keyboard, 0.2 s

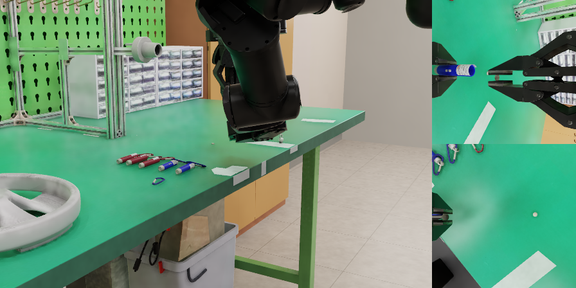R 39 172 1211, 1 100 1, 95 -1 31, 7. L 43 235 1170, -30 37 88, 95 0 32, 13. Camera 297, 0 22 98, 100 0 0

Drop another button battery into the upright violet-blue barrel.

R> d2 s12 k1 x7 L> x13
